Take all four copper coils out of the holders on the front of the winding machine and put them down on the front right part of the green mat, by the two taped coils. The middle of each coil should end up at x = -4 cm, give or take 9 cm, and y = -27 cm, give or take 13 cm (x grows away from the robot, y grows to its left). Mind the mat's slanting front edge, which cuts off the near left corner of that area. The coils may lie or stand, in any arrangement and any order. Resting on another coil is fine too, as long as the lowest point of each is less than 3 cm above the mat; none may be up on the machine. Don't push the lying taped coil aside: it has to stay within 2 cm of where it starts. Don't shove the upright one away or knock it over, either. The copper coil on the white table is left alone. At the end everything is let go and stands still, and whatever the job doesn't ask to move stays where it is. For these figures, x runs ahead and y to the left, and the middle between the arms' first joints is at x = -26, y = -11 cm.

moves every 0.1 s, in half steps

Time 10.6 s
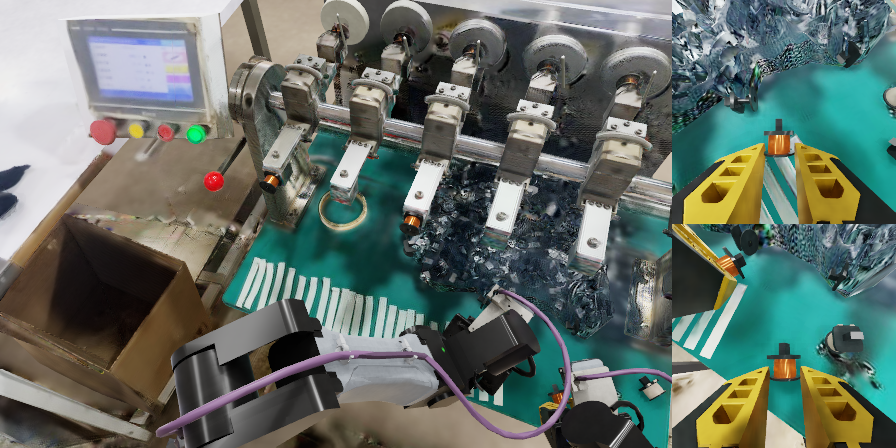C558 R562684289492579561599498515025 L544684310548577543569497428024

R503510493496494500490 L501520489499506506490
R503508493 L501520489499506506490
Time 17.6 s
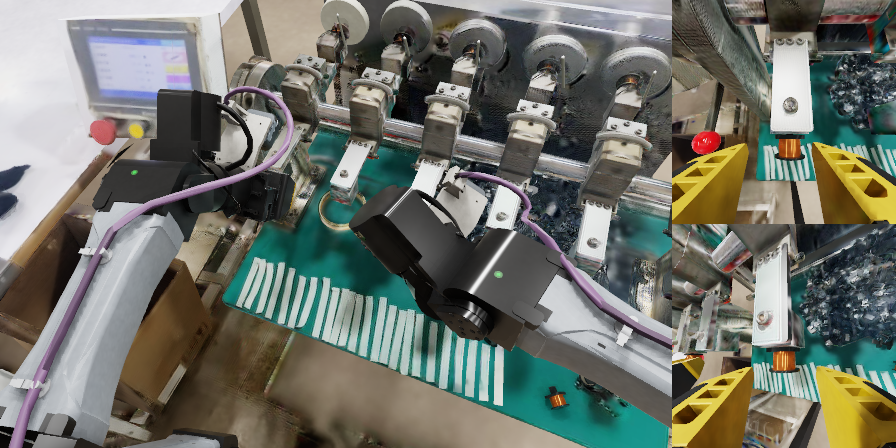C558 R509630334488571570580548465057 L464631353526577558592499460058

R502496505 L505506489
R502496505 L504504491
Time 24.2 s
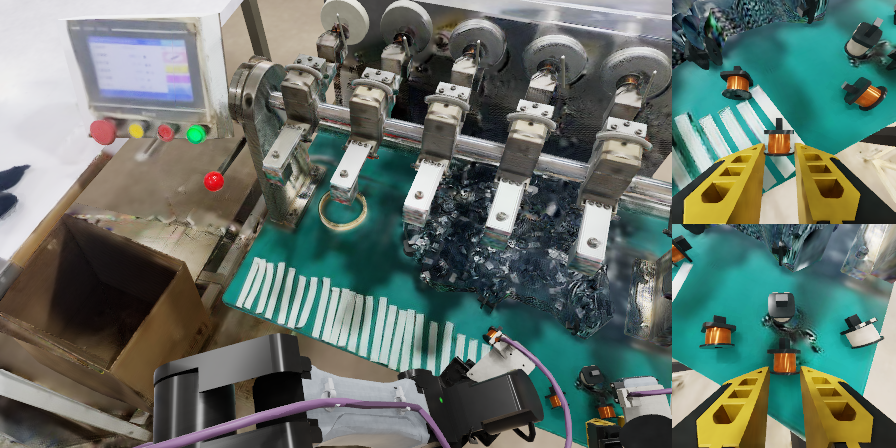C558 R577685283499580559600496507025 L541685294548579538565498424024

R489502499501496507490 L498504510504494500490
R489502499503498508490 L496506509504494500490
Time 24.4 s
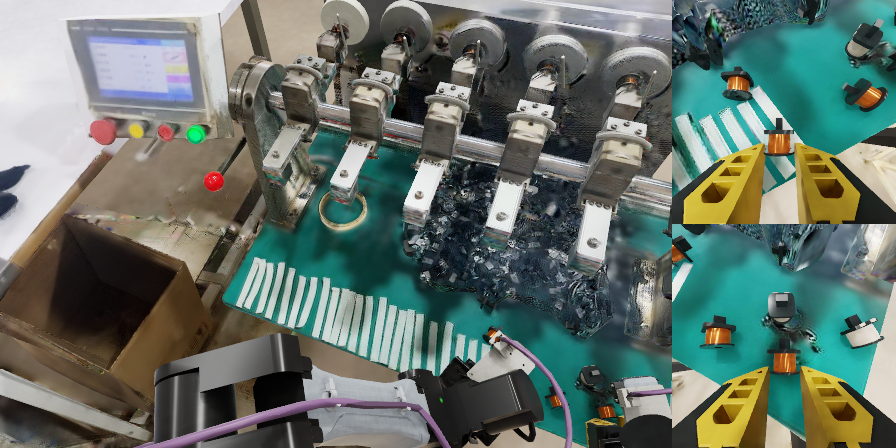C558 R577685283499580559600496507025 L541685294548579539565498424024

R489502499503498508490 L496506509502494501490
R489502499503498508490 L496506509502494501490
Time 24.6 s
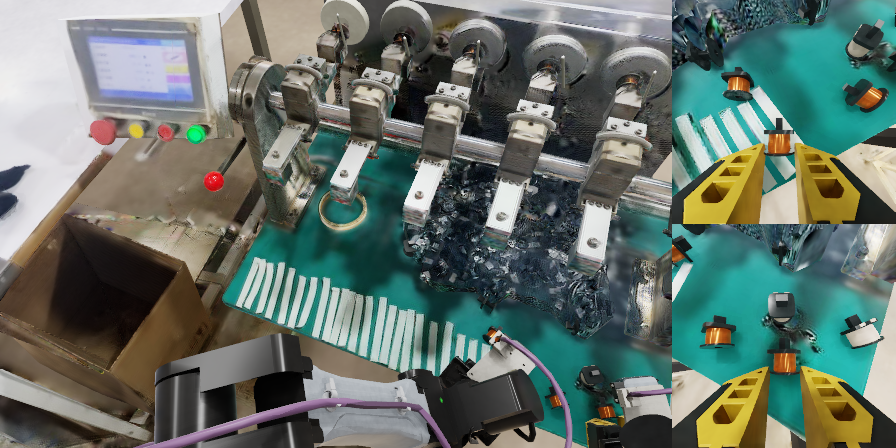C558 R577685283499580559600496507025 L541685294548579539565498424024

R491502500503498508490 L497506507502494501490
R489502499503498508490 L495506506
R489502499501498507490 L497504507
R491504500501498507490 L495506506
R491502500503498508490 L495506506
R489500499503498508490 L497504507
R489502499503496508490 L497504507
R489504499501498507490 L497504507
R489502499501498507520 L497504507504496502521
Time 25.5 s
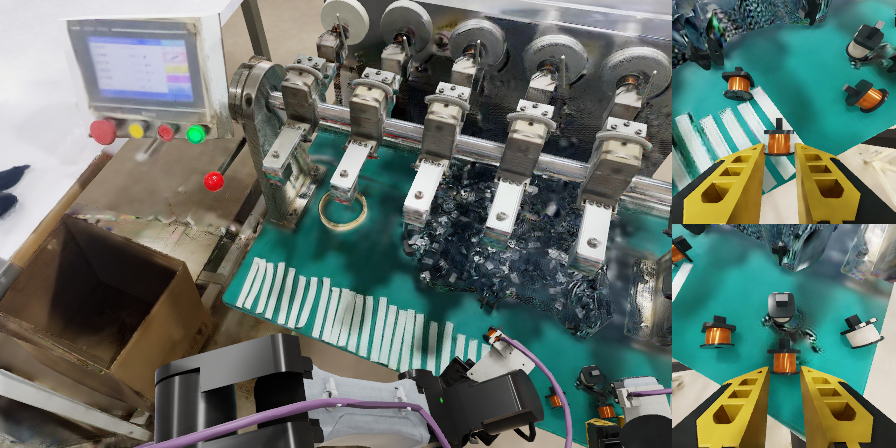C558 R577685283499580559600496507026 L541685294548579539566498425025

R489502499501498507520 L495504506504496502521
R491478500503498508517 L486488498502496501518
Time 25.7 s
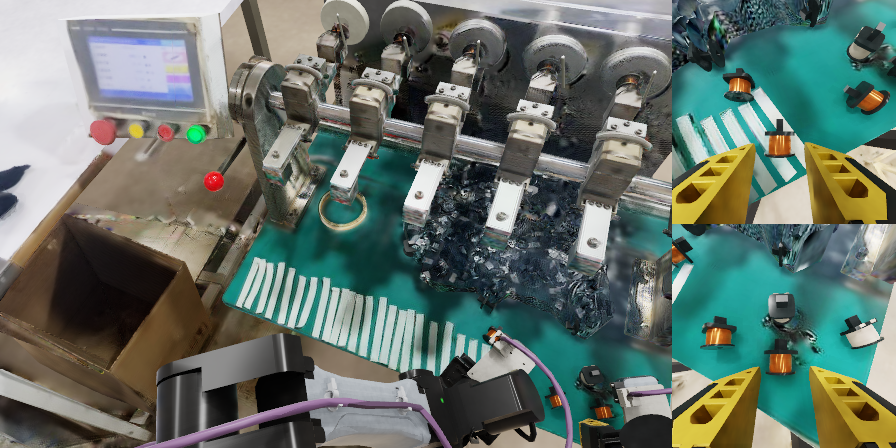C558 R577684284499580560600496507043 L541685294548578540566498425043

R489460499503498508500 L476472486
R490428498501498507500 L458448471
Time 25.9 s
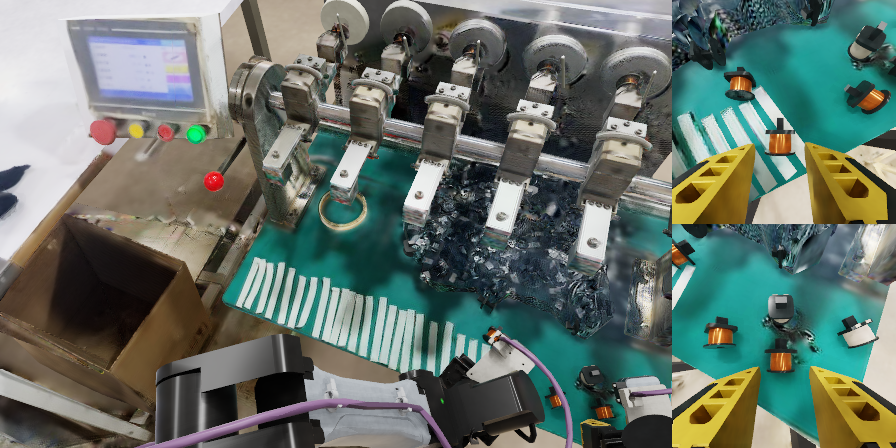C558 R577682284499580560600496507044 L541684294547579540566498425043

R489400499501498507500 L444422458
R494412495 L443422462
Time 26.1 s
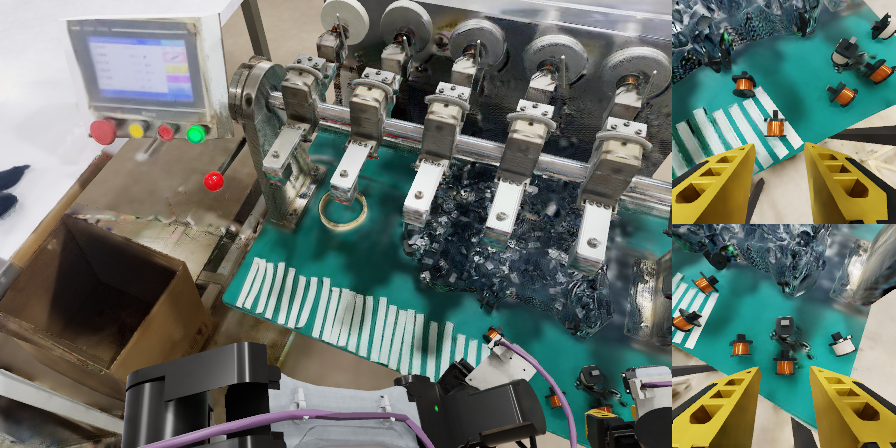C558 R576675285497578562600498507044 L540679291549578539566497425043

R500440487493498501500 L441446470502496505500
R504480482489498499500 L447486486501496512500
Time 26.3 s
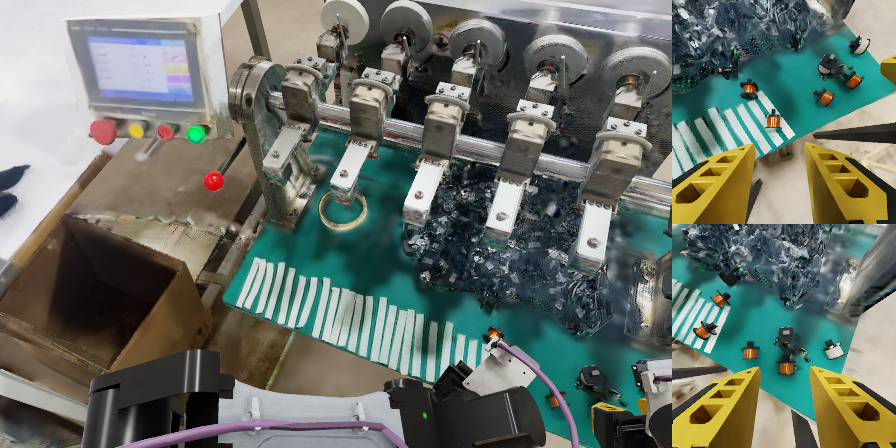C558 R576667285497578563600499507044 L538672288551576540565495425043

R501496483491498500500 L454506494500496513500
R497500488495498502500 L463506498502496510500
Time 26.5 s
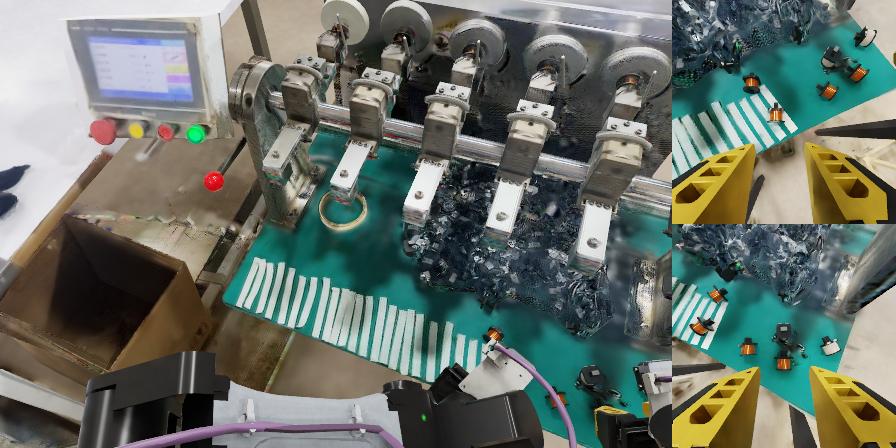C558 R577668284498579561600497507044 L536672287549578540566497425043

R495496491496496505500 L470502499502496505500
R494494495 L474500499
